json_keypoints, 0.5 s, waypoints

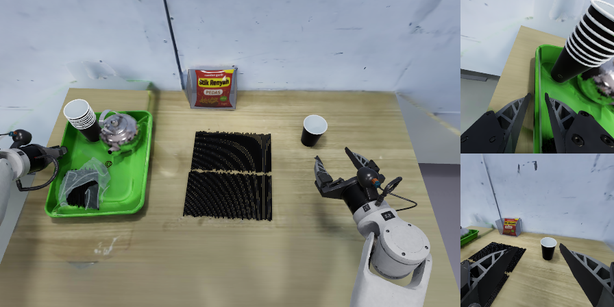R 467 -289 193, 93 27 -24, 27 -96 -2, 82. L 548 482 45, 66 -11 -74, 9 -97 22, 31. Camera 98 -47 832, 50 1 -87, 3 -100 0
{"right": {"points": [354.7, -320.6, 222.5, 453.0, -239.5, 194.7, 480.4, -337.9, 192.3]}, "left": {"points": [468.6, 495.8, 134.8, 549.8, 457.7, 51.1, 545.3, 506.9, 39.8]}}

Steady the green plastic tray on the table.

{"left": {"points": [484.5, 492.5, 122.6, 564.5, 469.0, 35.7, 562.8, 488.4, 31.2]}}
